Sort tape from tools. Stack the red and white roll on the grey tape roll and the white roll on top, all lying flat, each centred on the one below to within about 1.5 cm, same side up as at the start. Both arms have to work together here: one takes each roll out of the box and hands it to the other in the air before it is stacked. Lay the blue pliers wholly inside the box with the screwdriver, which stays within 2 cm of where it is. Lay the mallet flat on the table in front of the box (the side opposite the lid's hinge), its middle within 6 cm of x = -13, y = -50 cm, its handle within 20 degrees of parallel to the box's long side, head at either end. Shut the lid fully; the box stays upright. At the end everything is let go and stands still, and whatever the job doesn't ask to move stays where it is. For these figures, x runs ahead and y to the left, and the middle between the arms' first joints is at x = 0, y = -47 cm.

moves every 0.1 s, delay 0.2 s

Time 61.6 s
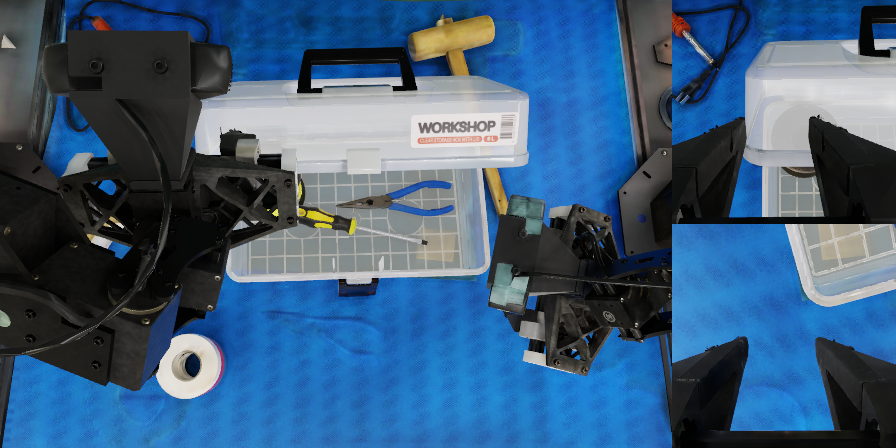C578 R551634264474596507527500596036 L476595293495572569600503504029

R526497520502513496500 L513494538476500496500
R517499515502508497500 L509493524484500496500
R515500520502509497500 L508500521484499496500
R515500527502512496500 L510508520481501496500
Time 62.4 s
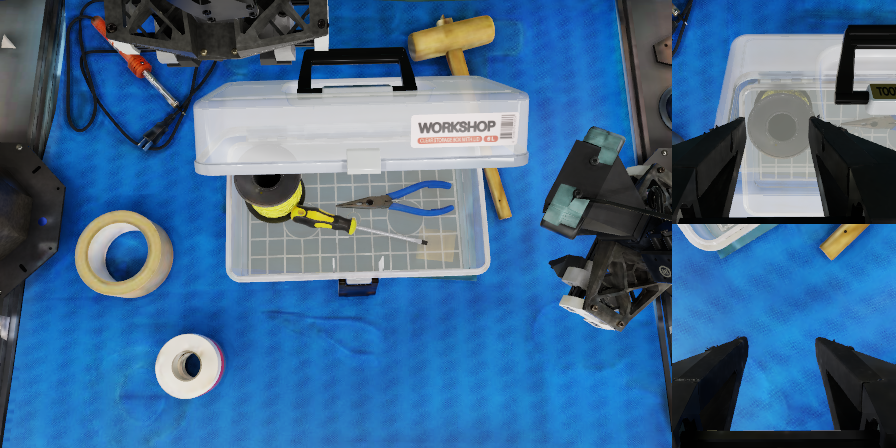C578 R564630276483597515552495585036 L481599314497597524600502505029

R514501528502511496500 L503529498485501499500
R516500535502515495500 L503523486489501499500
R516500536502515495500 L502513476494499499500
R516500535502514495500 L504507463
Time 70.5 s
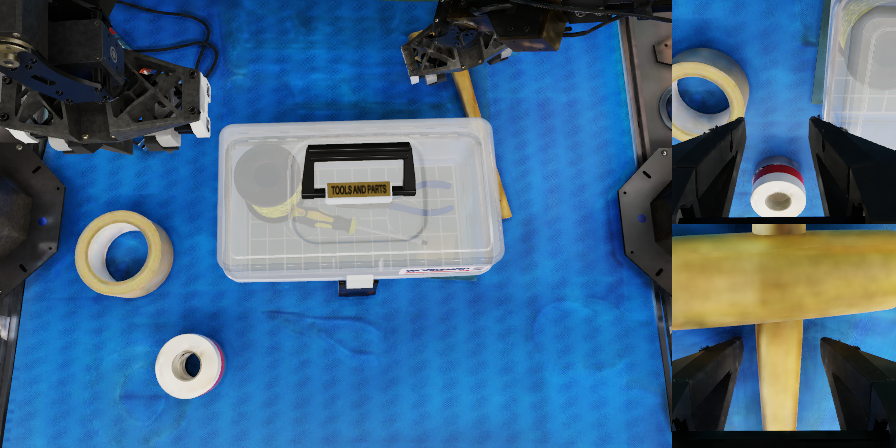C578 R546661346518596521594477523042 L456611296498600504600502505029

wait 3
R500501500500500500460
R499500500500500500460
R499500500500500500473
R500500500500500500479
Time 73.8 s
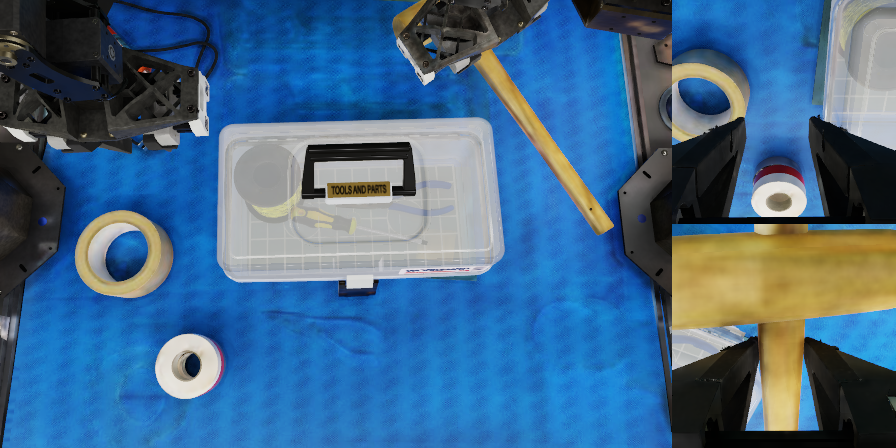C578 R536612325514596524583476551022 L456611297498600504600502505029

R480492472501488503490
R480494472501488502490
R477495470501487502490
R474495464501484502490
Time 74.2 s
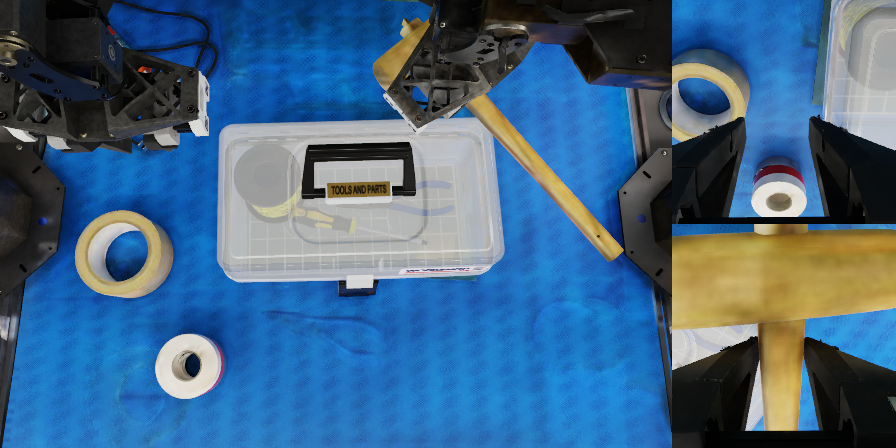C578 R531611314509596526575476562022 L456611297498600504600502505029

R480495471500488502490
R480494472500488502490
R478495470500487502490
R475495462500485502490
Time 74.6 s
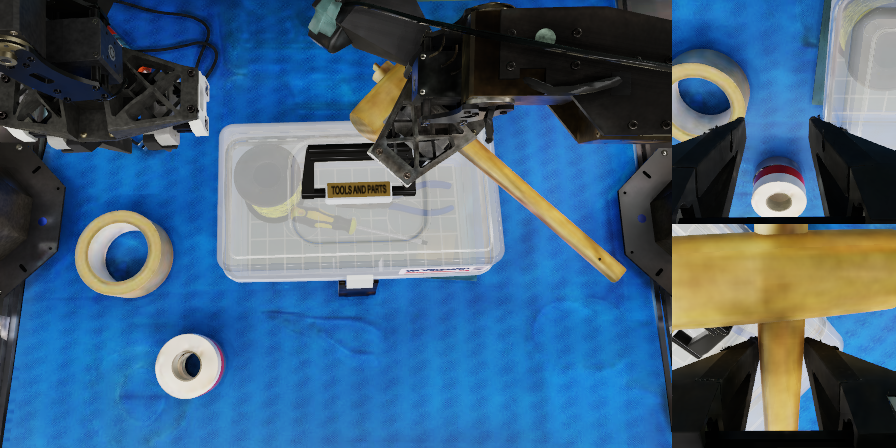C578 R525611304505596527566477572022 L456611297498600504600502505029

R481495469500488501490
R481495470500488502490
R478494469500487502490
R475494462500485502490
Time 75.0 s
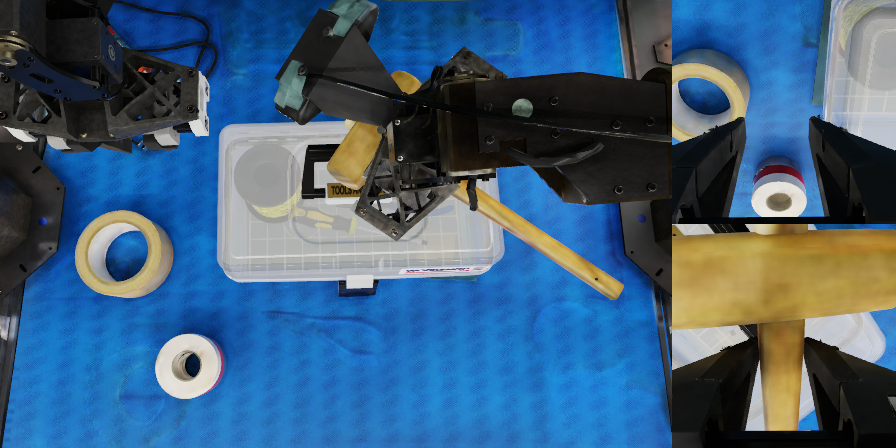C578 R519611294502596527555477580022 L456611297498600504600502505029

R481494470500488502490
R482494469500488502490
R479494468500487502490
R476494461500485502490
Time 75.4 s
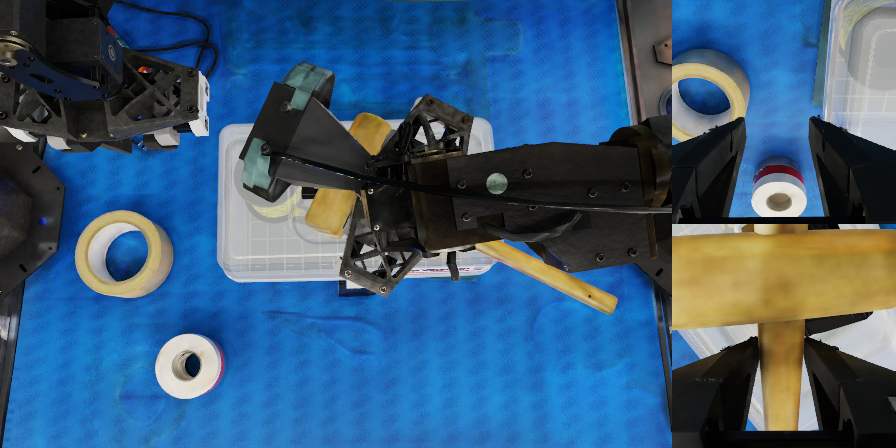C578 R513611283498596527543477587022 L456611297498600504600502505029

R482493469500489503490
R482493469500489503490
R479493467500487502490
R477492462500485502490
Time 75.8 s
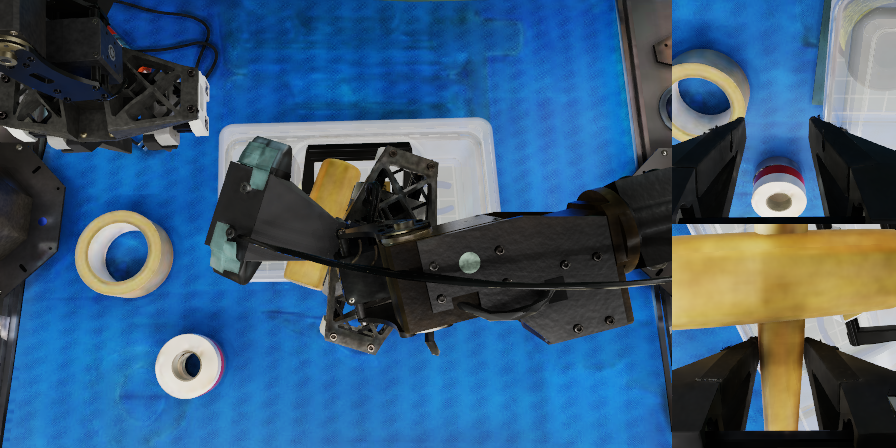C578 R508612273494596526530477592022 L456611297498600504600502505029

R483492470500488503490
R483494469499488503490
R480496466499487503490
R480497465499487503490
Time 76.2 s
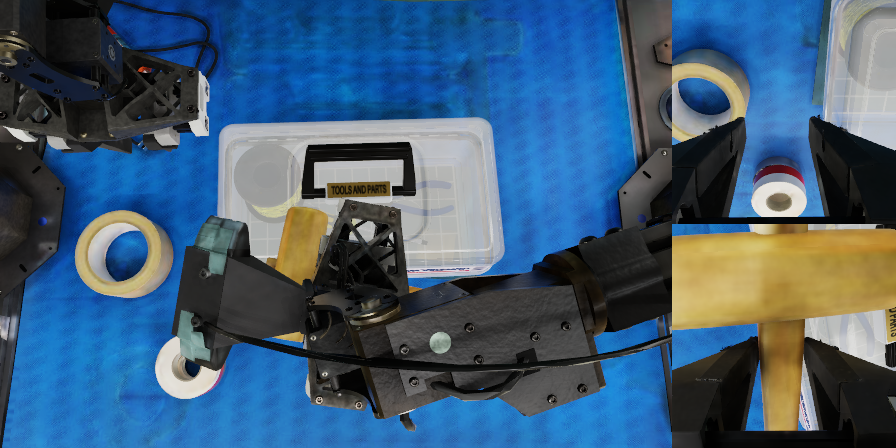C578 R502612263491596525517476596022 L456611297498600504600502505029

R482506465499487503490
R483514467499488503490
R487510476499491503490
R491514483499494503490
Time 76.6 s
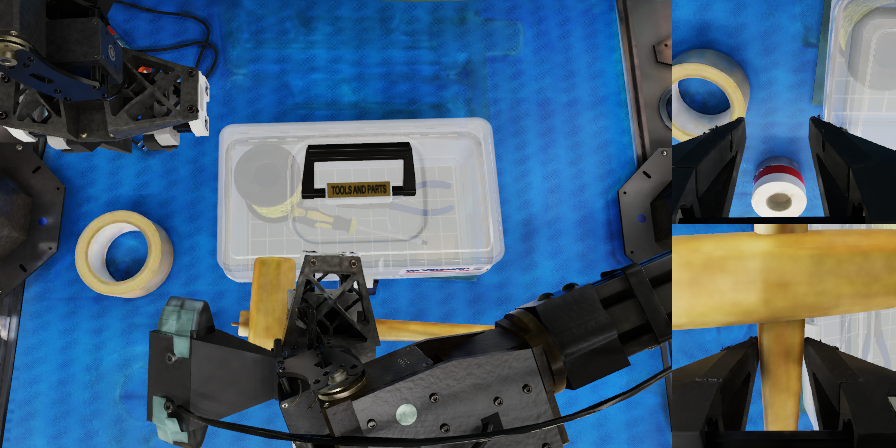C578 R496616253488596524503476597022 L456611297498600504600502505029

R492521488499495503490
R494525490499495502490
R498531493499497502490
R500533495499498502490
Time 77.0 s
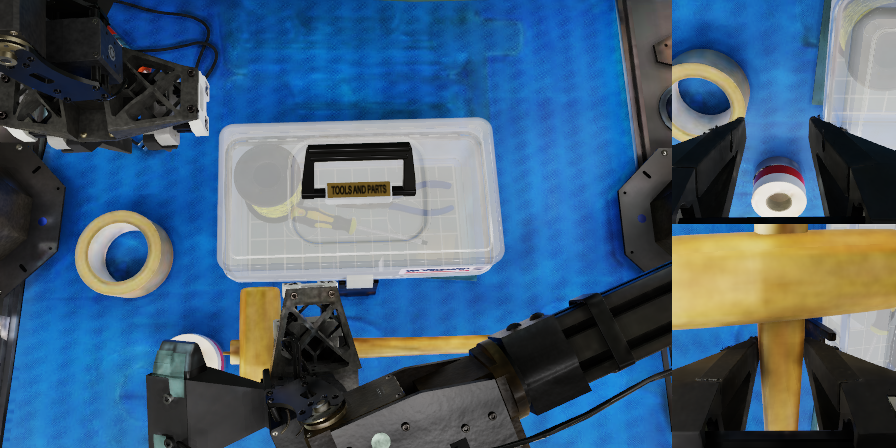C578 R493625249485596523497477597022 L456611297498600504600502505029

R501535496
R500523496
R499523497
R499527497
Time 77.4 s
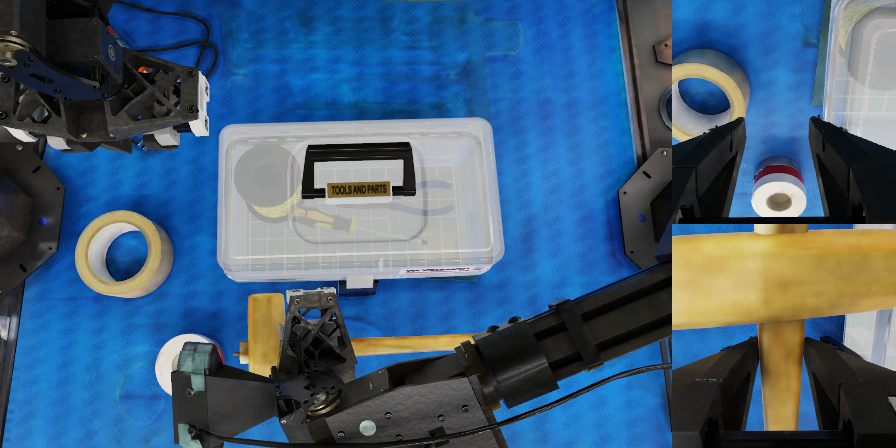C578 R493637248485596522496477597022 L456611297498600504600502505029

R499530498
R499521497
R499516497
R498513497
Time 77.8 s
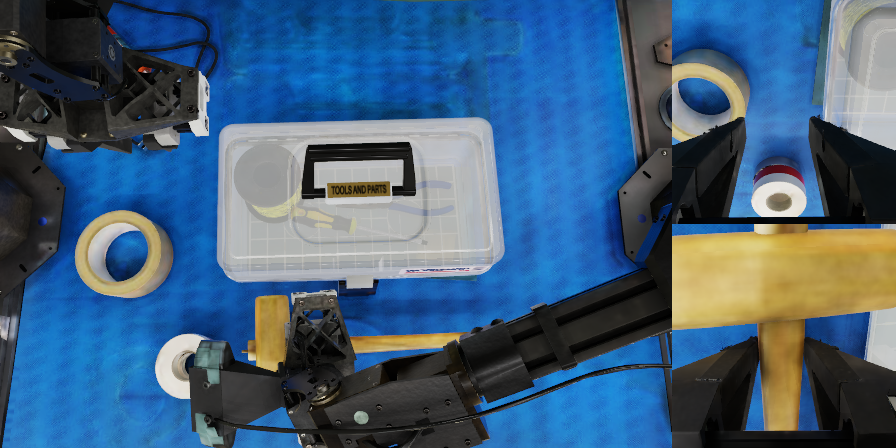C578 R494649248485596522496477597022 L456611297498600504600502505029

R498512497
R498506497
R498504497
R497503497
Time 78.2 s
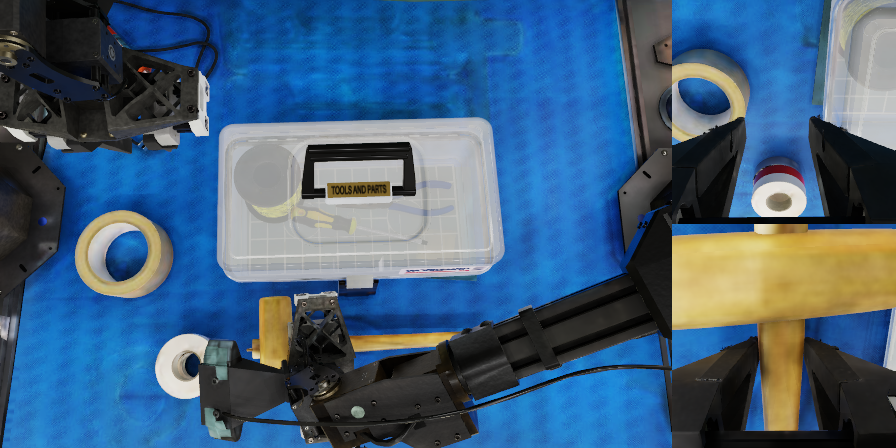C578 R494656249485596522496477597022 L456611297498600504600502505029

R498503497
R498503497
R498503497
R497504497
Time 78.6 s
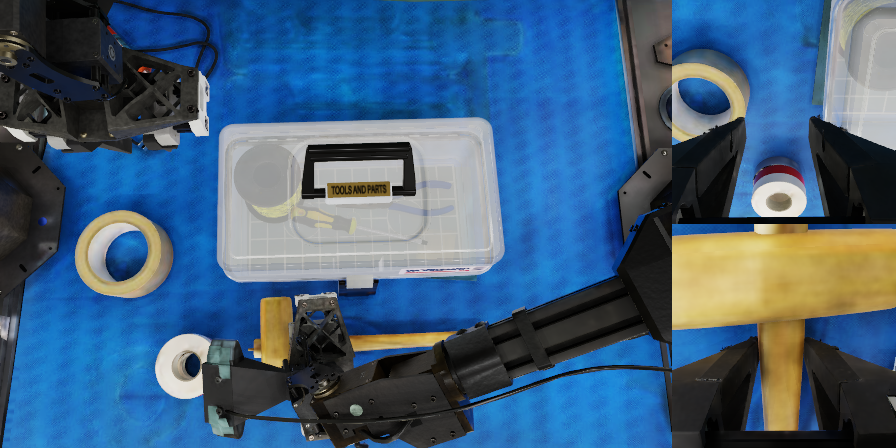C578 R494659249485596522496477597022 L456611297498600504600502505029

R498501497
R498498497
R498496497
R498495497
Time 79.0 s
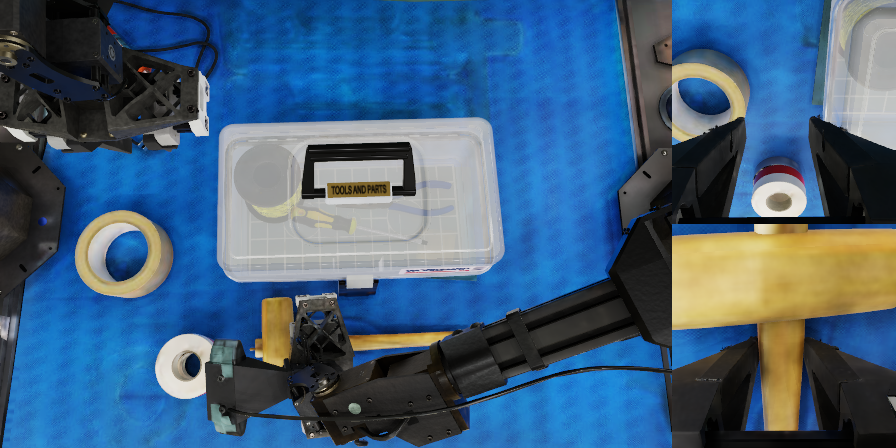C578 R494661249485596522496477597022 L456611297498600504600502505029

R498495497
R498495497
R498495497
R498495498
R498495498
R499495498500499501523
R499495498500499501523
R499496498500500501518
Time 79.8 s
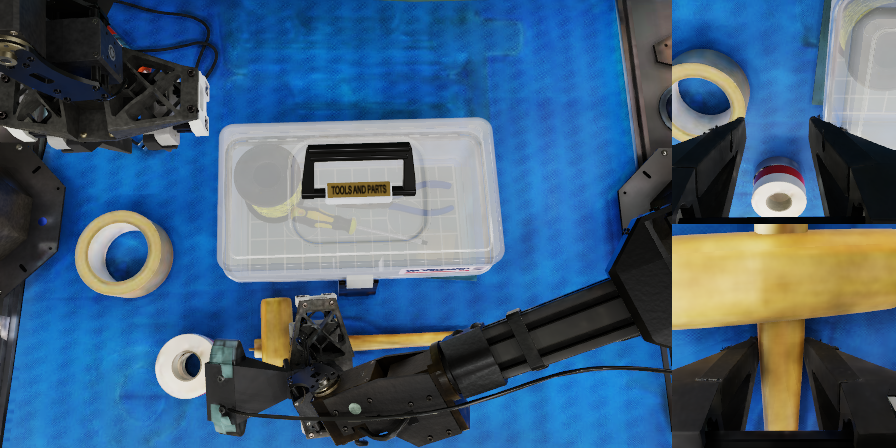C578 R493661249484596522496477597022 L456611297498600504600502505029

R499496499
R499496499
R499497499
R499498500
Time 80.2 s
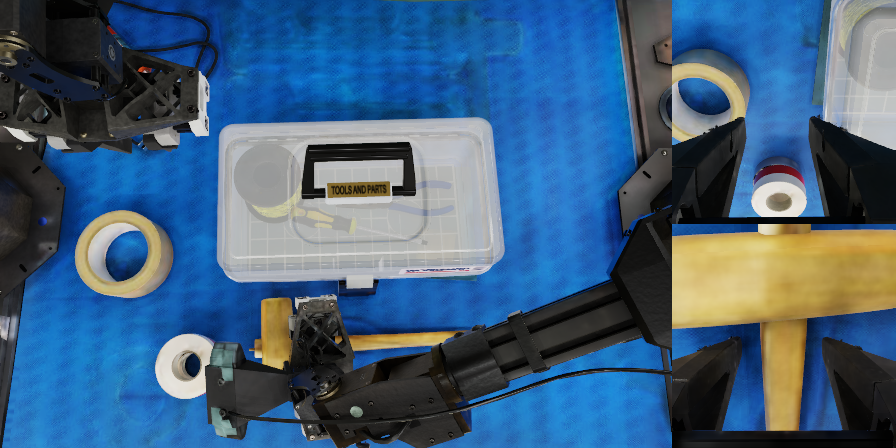C578 R493661248484596522496477597043 L456611297498600504600502505029

R499490500
R499481499
R501469500
R504461500
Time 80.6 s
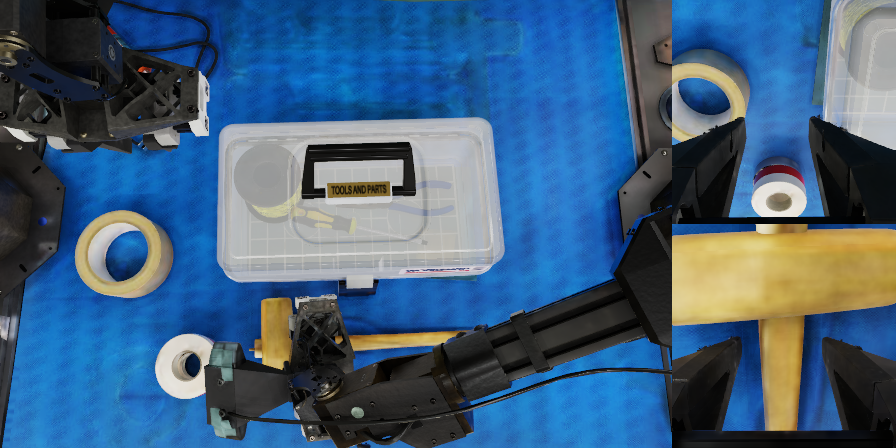C578 R493659248484596523496477597043 L456611297498600504600502505029

R512454502
R520452503
R528452505
R533455507
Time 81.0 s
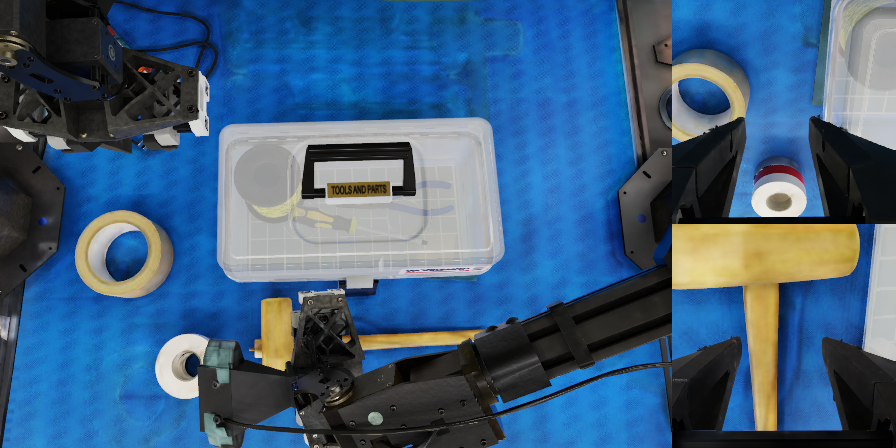C578 R495647249483596522497477597043 L456611297498600504600502505029

R530463507
R525471506
R516488504501499497500
R508500502501499497500
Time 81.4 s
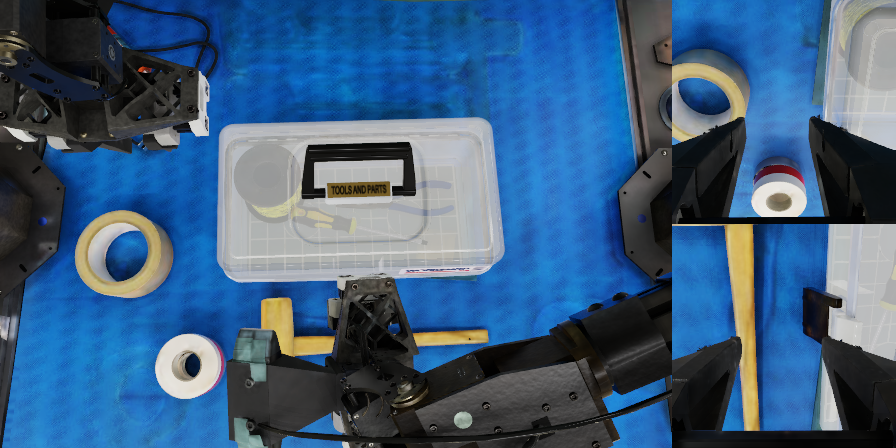C578 R504628251481596522497478597043 L456611297498600504600502505029

R504508501
R503508501
R503508501
R502508500
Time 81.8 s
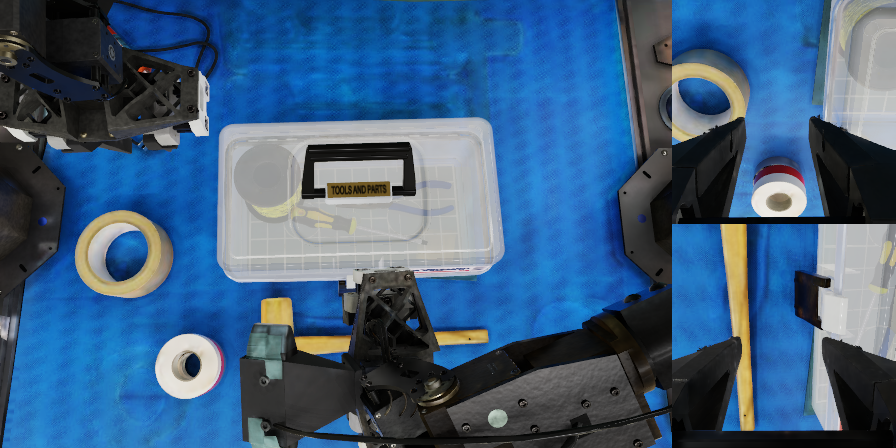C578 R508623251482596522497478597043 L456611297498600504600502505029

R501506500
R501506500
R501506500
R500505500
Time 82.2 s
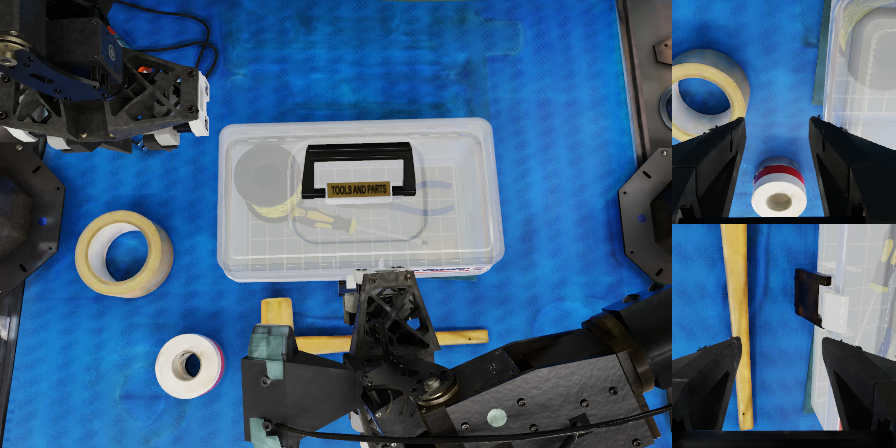C578 R508624251482596522496477597043 L456611297498600504600502505029

R500504500
R500503500
R500503500
hold
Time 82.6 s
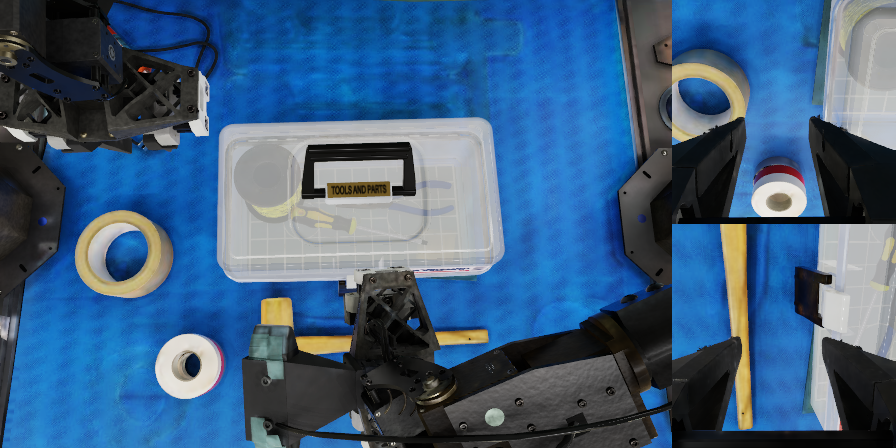C578 R508624252483596522496477597043 L456611297498600504600502505029

hold
hold
hold
hold
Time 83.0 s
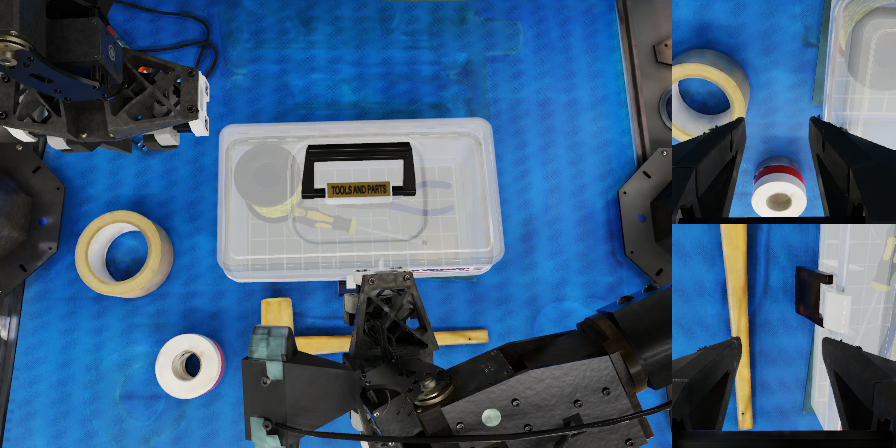C578 R508625252484596522496477597043 L456611297498600504600502505029

hold
hold
hold
hold
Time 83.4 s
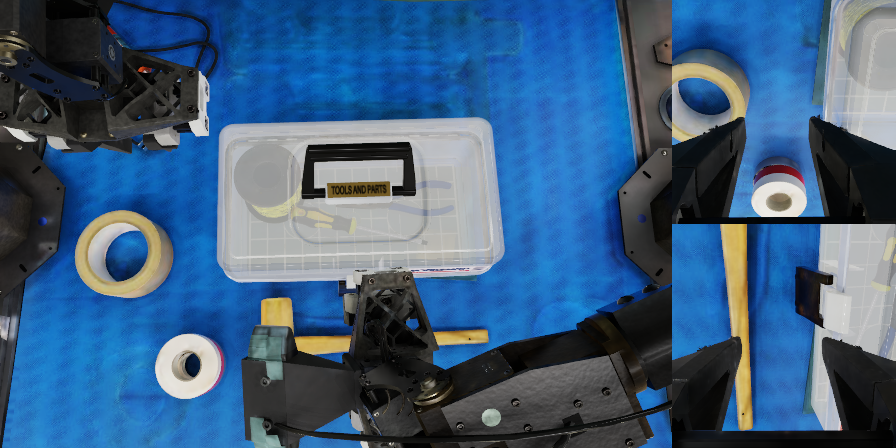C578 R508625252483596522496477597043 L456611297498600504600502505029

hold
hold
hold
hold
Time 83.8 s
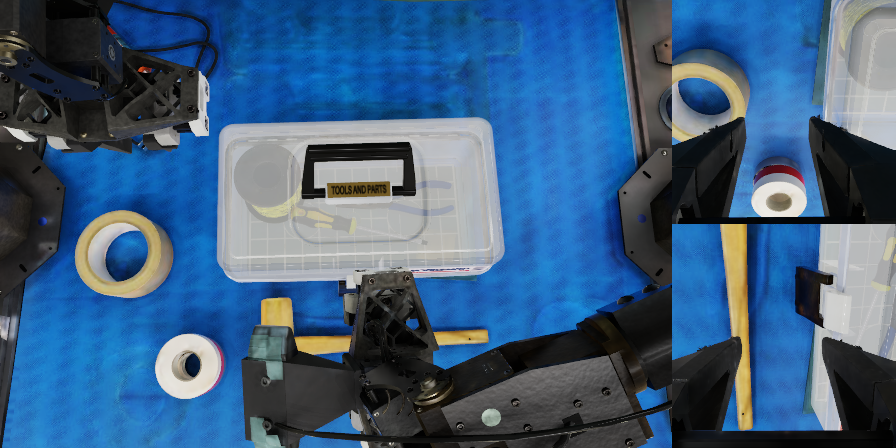C578 R508625252483596522496477597043 L456611297498600504600502505029

hold
hold
hold
hold
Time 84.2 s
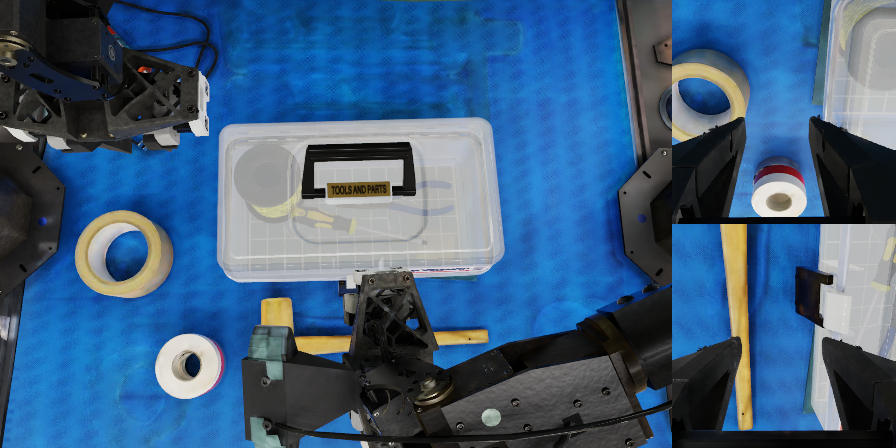C578 R508625252483596522496477597043 L456611297498600504600502505029

done
